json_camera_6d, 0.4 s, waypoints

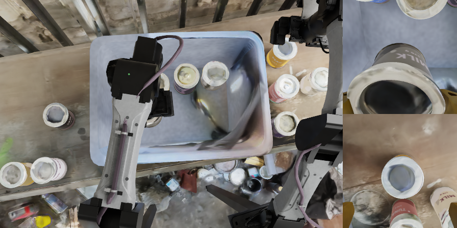R 338 -203 779, 1 0 100, 100 8 -1, 93. L -61 -10 730, 0 21 98, 100 -9 2, 72. Camera 885, 0 -19 -98
{"right": {"position": [0.338, -0.203, 0.779], "rotation": [0.078, -0.997, -0.005, 0.997, 0.078, -0.011], "gripper": 0.093}, "left": {"position": [-0.061, -0.010, 0.730], "rotation": [-0.095, -0.973, 0.212, 0.995, -0.092, 0.023], "gripper": 0.072}}

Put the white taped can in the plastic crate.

{"right": {"position": [0.340, -0.200, 0.798], "rotation": [0.121, -0.992, 0.031, 0.993, 0.121, -0.013], "gripper": 0.094}, "left": {"position": [-0.048, -0.020, 0.734], "rotation": [-0.036, -0.982, 0.185, 0.999, -0.035, 0.008], "gripper": 0.066}}
